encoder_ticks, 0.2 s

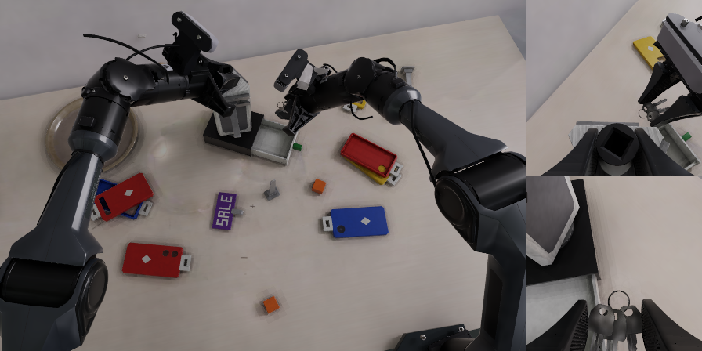R joints 1 131 -100 37 40 -63, 533 -127 84, 40 47 -79, 75 -66 -1, 35. L joints -20 137 -127 -47 50 61, 539 -14 210, 39 -71 -59, -88 -48 -1, 24. Camera 116 11 764, 37 -8 -92, -21 -98 0
2064,3542,912,2474,2502,1326,35,1819,3611,606,1514,2622,2744,24

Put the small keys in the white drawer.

2092,3523,975,2549,2495,1205,0,1819,3611,606,1514,2622,2744,0
